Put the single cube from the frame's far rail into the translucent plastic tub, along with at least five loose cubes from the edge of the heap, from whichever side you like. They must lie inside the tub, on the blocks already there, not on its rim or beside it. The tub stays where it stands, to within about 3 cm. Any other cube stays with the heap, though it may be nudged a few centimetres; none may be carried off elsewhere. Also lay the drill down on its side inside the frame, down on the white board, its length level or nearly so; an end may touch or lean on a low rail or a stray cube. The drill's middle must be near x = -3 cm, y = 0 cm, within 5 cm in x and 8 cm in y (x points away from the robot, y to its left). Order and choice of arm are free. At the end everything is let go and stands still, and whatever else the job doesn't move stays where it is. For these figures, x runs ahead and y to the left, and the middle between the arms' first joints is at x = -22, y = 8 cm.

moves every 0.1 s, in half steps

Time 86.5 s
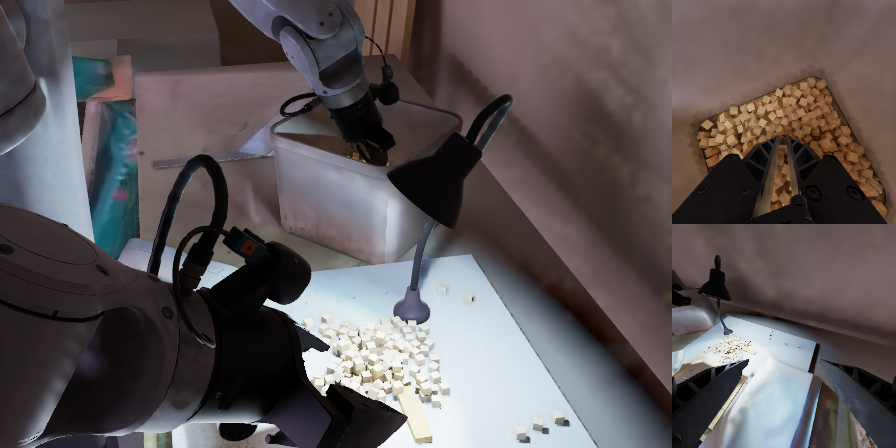C531 R505595356567557548558501418082e385566336 L519653537534592519550500413008e438549551

L500512500
L504500499
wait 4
L502498500500502500514
L502498500500500500507
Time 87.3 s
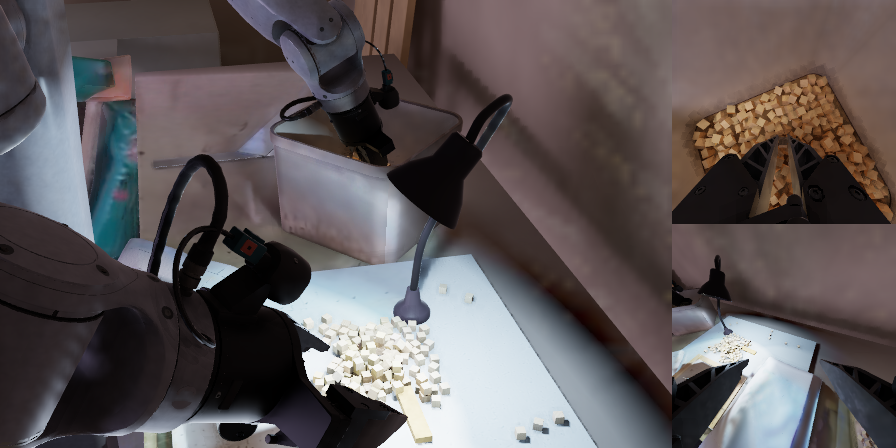C531 R505595356567557548558501418082e385566336 L519654536534592519550500413013e438550551

L502494500
L502492500
L496448497
L489408492
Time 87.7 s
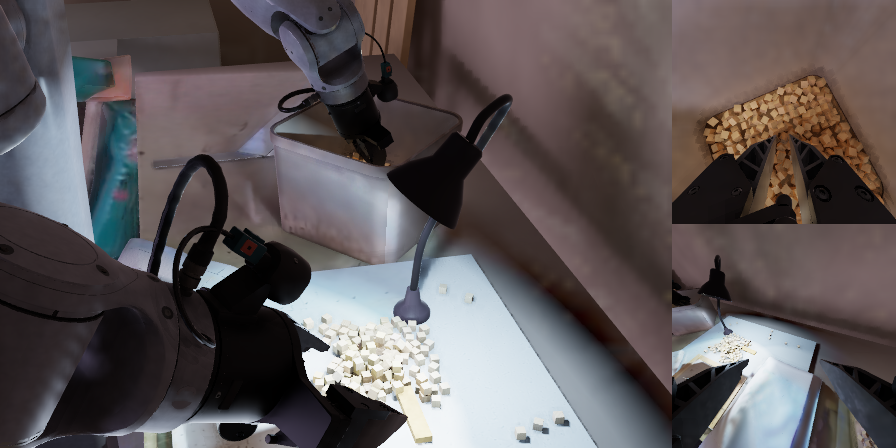C531 R505595356567557548558501418082e385566336 L518648536532592520550501413015e436548552

L493382491
L491378491
L491376491
L493376491
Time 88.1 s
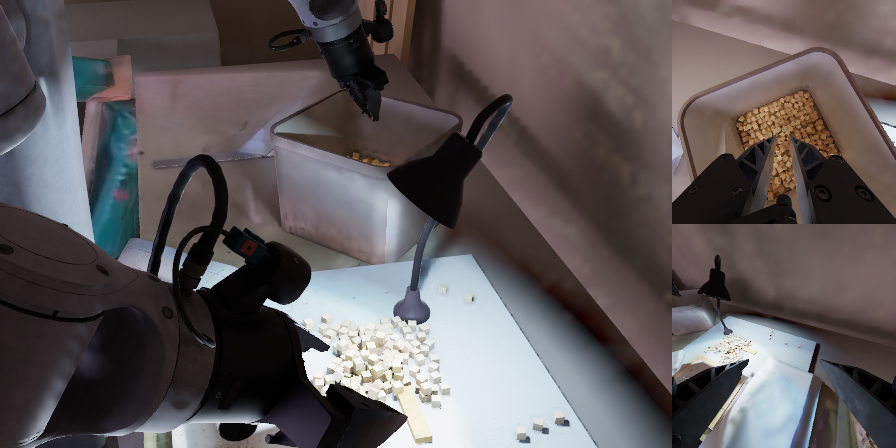C531 R505595356567557548558501418082e385566336 L515625534532593520550501413015e427543554

L484398459
L474418429
L482456445
L499482482
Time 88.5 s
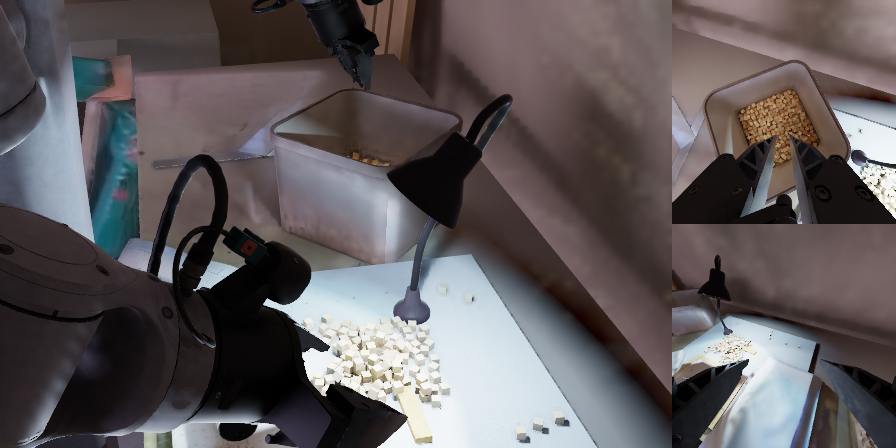C531 R505595356567557548558501418082e385566336 L512612526534592519550500413015e424540554

hold
hold
L504502486502508500500e510496498
L512512447508526501500e536490491
L518528395514550504500e572482478
